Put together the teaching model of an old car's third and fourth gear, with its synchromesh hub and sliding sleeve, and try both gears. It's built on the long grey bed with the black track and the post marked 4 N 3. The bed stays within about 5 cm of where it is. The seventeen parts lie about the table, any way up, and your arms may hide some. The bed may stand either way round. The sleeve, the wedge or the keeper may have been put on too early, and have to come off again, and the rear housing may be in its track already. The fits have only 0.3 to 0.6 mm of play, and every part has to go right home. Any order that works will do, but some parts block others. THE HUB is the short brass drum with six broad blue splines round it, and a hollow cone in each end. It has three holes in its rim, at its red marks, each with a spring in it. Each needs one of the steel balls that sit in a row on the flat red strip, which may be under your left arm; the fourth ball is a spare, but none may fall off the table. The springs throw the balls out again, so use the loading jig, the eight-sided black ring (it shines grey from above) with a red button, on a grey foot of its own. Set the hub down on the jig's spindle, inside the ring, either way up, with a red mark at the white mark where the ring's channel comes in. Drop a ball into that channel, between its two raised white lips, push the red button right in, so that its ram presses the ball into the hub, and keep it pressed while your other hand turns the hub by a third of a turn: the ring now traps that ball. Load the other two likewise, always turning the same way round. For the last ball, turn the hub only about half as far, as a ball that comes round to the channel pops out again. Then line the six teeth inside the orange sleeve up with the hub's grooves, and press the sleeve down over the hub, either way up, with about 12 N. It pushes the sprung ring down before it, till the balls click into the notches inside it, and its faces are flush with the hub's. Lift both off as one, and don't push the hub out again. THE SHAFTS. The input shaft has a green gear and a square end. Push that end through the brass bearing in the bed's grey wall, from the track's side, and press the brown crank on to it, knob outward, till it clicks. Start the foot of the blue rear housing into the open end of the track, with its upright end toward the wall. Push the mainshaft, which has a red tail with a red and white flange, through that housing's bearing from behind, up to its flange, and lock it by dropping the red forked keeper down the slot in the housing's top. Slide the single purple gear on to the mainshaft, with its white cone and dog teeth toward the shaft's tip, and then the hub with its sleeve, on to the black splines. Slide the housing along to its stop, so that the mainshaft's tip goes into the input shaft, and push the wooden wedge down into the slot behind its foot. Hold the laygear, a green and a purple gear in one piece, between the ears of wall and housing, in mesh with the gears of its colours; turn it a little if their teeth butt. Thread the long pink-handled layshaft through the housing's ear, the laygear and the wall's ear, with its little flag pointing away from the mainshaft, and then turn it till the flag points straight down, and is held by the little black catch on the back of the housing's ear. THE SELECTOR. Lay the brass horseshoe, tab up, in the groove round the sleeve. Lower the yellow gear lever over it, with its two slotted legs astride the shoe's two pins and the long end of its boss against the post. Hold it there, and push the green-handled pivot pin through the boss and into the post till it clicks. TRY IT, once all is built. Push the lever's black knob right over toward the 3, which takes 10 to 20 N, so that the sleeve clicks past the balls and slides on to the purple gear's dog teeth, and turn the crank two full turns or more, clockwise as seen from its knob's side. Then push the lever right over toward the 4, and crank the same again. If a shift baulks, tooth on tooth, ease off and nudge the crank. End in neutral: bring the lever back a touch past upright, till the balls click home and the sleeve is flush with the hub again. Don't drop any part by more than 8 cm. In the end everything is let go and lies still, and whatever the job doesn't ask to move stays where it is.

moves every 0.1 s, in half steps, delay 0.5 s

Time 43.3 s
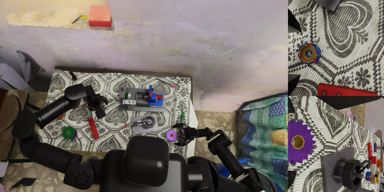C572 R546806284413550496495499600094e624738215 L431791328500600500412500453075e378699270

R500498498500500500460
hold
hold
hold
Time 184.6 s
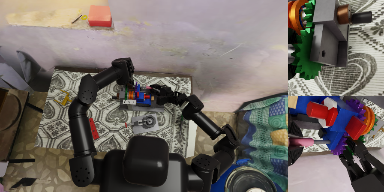C572 R514788362431552550503433574017e609747264 L483790362519595476505524597022e435698311

R481496497
R483496498496498501490
R481494499
R481494499496498501490
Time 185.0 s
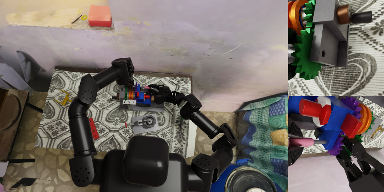C572 R511788362431553549504435576017e607747265 L483790362519595476505524597022e434698311

R487496497
R491494496
R491496496
R491496496
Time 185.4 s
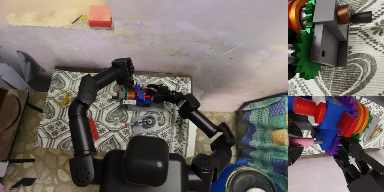C572 R509788362431554548504437577017e606748266 L483791362519595476505524597022e434698311

R493496498
R493494498
R493496498
R493496498e495508495
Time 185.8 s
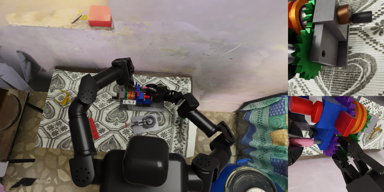C572 R508788362431555547503438578017e605748267 L483791362519595476505524597022e434698311

R493496498
R495496497
R497496497
R497496497
R497496497
R497496497
R497496497
R497496497
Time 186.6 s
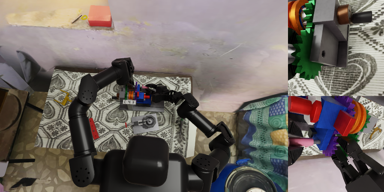C572 R508788362431555547503438578017e604749267 L483791362519595476505524597022e435698311

R497496497
R497496497
R497496497
R497496497 L500500500500500500514
R497496497 L500500500500500500514
R498496499 L500500500500500500513
R498498499 L500500500500500500506
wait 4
L496474507
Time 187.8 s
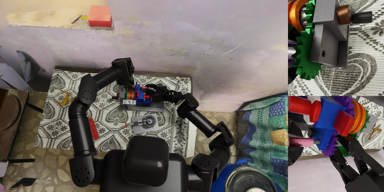C572 R507788362430555547503438578017e604749267 L483790362519595476505524597035e435698311

L491450513
R489498499 L482428517506498500500
R484498500496500501490 L475422515510496500500
R479498499 L469432508527484491500
R479496497499498502490 L462446503542472486500
R487498499 L454460489544466485500
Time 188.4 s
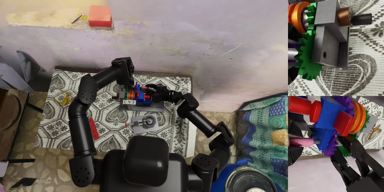C572 R507788362430555547503438578017e604749267 L483786363519595475505525597035e432696310

R489498499 L459470483542466486500
R494498500 L454482482540462486505
R494498500 L452488483537458485505
R496498499 L450498480531456484505
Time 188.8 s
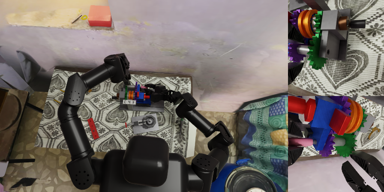C572 R505788362430555546504439579017e603749268 L475774366525597496492506600035e419689305

R496498499 L446504480527454485500
R496498499 L441510480522450482500
R496498499 L441514480519450479500
R496498499 L439522480515448478500
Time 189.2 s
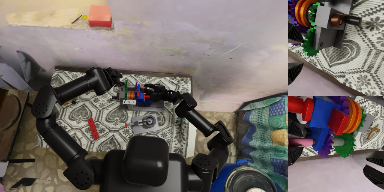C572 R505788362430555546504439579017e602750268 L465769365530589534463478590038e396691291

R496498499 L439526480513448476500
R496498499 L441530480509446477500
R496498499 L441534478504446476500
R496498499 L445536479502446477505
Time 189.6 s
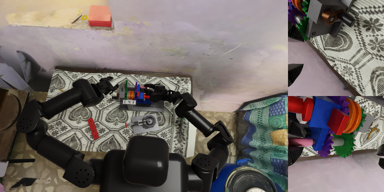C572 R505788362430555546504439579017e602750268 L453770362523577560431470565041e383699277

R496498499 L444538481503444479505
R496498499 L450540481501444481500
R496498499 L448544482498444482500
R496498499 L451546483496442484500
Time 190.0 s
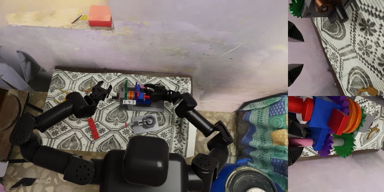C572 R505788362430555546504439579017e602750268 L441773360509568573407480531041e376704265

R496498499 L451546485497442486500e511536518
R496498499 L453552487498442490500e517542529
R496498499 L452556487496440493500
R496498499 L456562490495448497500
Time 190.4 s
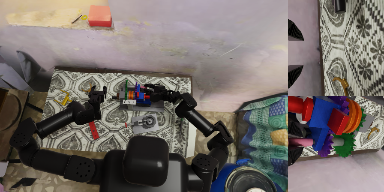C572 R505788362430555546504439579017e602750268 L429780357488567573401493490045e375709262

R496498499 L453566495496454499500
R496498499 L472544495496474499500
R496498499 L491518496498492500500
R496498499
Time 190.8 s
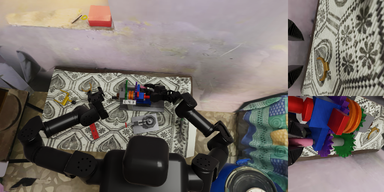C572 R505788362430555546504439579017e602750268 L418789355463569562414500449045e378715266

R496498499
R496498499
R496498499
R496498499
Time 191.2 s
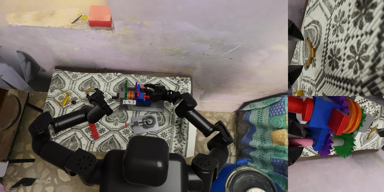C572 R505788362430555546504439579017e602750268 L413797355452571552426499433045e382720272

R496498499
R496498499
R496498499
R496498499
R496498499
R496498499
R493498498494498501490
R491498498488498501490
R487496497496498501490
R485496498508498500490
R487496497508498500490
R491496496
R493496498
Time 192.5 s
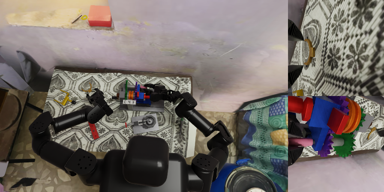C572 R504788362430557543504443582017e602750268 L413797355452571552426499433045e382720272

R493496498
R493496496
R493496496
R493496498
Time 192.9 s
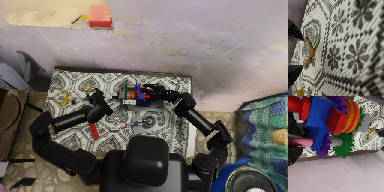C572 R503788362430556545503440580017e601750269 L413797355452571552426499433045e382720272

R493496498
R493496496
R493496496
R493496498
R493496498
R493496496
R493498498488498501490 L487518514500498500500
R495498497478498501490 L478532526
R496496499478498501490 L477532524498496499500
R496496499480500501490 L480526519498498499495
R496496499480500501490 L484520518500500500495
R496496499484498502490 L485518514
R496496499486498501490 L490516511
R496496499490498502490 L495510505
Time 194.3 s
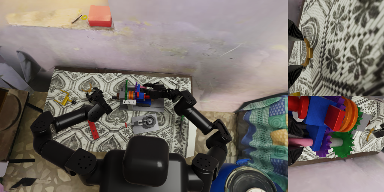C572 R503788362430559539504448585017e600749271 L410801358451571551427499432045e383721273

R496498499488498501490 L497508505
R496498499484500502490 L495510505
R496498499480500501490 L493512506
R496498501482500500490 L495510503
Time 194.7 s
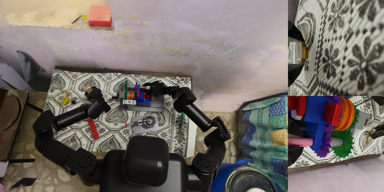C572 R503788362429564531504460592017e598748274 L406805361451571551428499431041e384722275

R496498501476498502490 L499506502498500499460
R496498499467500502490 L500502500500500498460
R498498500465500500490 L499504496498500500468
R498498500466500502490 L499506494498500500477
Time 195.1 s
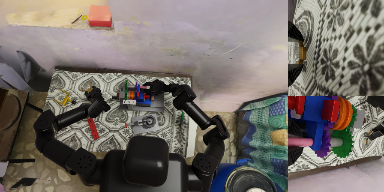C572 R503788362429566524504470595017e596747277 L405807363451571551428499431041e385723275

R498498500464500503490 L499506494498500500477
R498500500463500501490 L499504494498500500477
R499500502463500501490 L499504496
R499500502463500501490 L499504496
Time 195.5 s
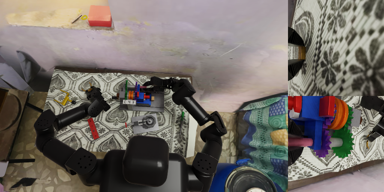C572 R503788362428569510504490599017e591744282 L406807364452571551427500431024e385723275

R498500500463502501490 L499504496
R498498500463502501490 L499504496
R500498500476502502490 L499504496
R500500500490502500490 L499504496
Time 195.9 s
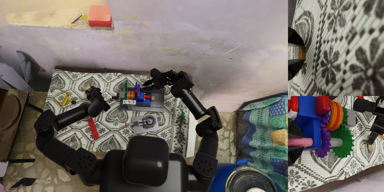C572 R503788362428569493504515599017e584739289 L406807363452571551427500431024e385723275

L499504496
L499504496
L499504496
L499504496
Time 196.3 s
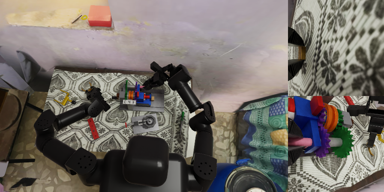C572 R503788362427565478504535594017e576735295 L406807363452571551427500431024e385723275

L499504496
L499504496
L499504496
L499504496
L499504496
L499504496
L499504496
R500500500498500500520 L500486498
R500500500498500500520 L500466500500500498490
R520486505498502500517 L510440506502500491490
R553478514499504496507 L518418514505498486490
R563478503511500495500 L532396515506496476490
R561488487519494493500 L544384510504496468490
